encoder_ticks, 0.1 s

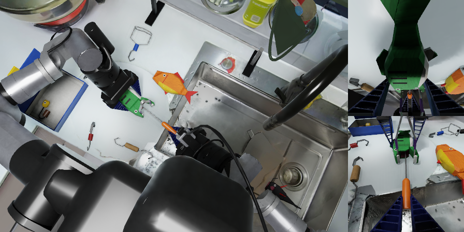R joints -29 -42 62 -120 135 -31 78, 243 97 208, 16 86 -48, 98 -19 0, 16. L joints -10 69 -10 -109 93 81 -12, 266 260 219, -7 -41 -91, 98 -19 1, 65. Camera 116 23 1203, 17 9 -98, 47 -88 0
1713,1565,2750,681,3587,1694,2937,16,1934,2831,1930,804,3105,2971,1910,65

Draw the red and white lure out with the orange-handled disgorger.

1718,1522,2757,664,3562,1721,2920,0,1934,2831,1930,804,3105,2971,1910,57
